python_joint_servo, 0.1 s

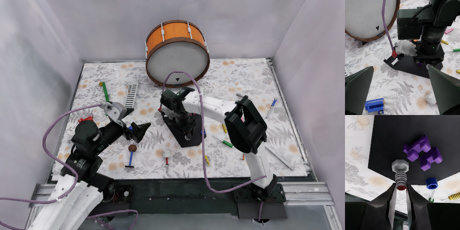R joints 48 123 96 -65 0 -4, 250 -36 47, -2 -3 -100, 78 -62 0, 14. L joints -20 29 27 -3 22 1, 226 157 250, 74 -67 -8, -67 -74 1, 88. Camera -126 23 853, 51 2 -86, 0 -100 -2
right.servo_j([0.832, 2.143, 1.674, -1.131, -0.006, -0.065])
right.gripper.move(0.014)
left.servo_j([-0.355, 0.501, 0.476, -0.059, 0.384, 0.015])
left.gripper.move(0.088)

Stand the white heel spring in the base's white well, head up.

right.servo_j([0.841, 2.135, 1.693, -1.129, -0.010, -0.073])
right.gripper.move(0.000)
left.gripper.move(0.089)
